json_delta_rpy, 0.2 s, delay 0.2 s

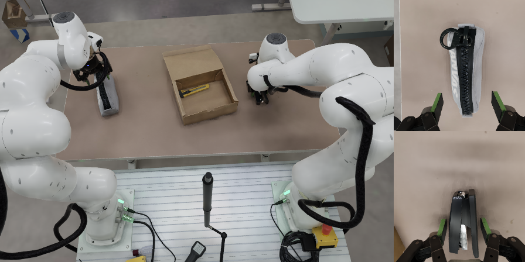R 448 -277 18, 0 0 -100, 15 -99 0, 56. L 476 418 127, 0 -1 -100, 29 -96 1, 81. Camera -272 22 1138, 43 -1 -90, -5 -100 -2

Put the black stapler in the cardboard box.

{"right": {"position": {"x": 0.5, "y": -0.7, "z": 1.3}, "grip": 0.00}}
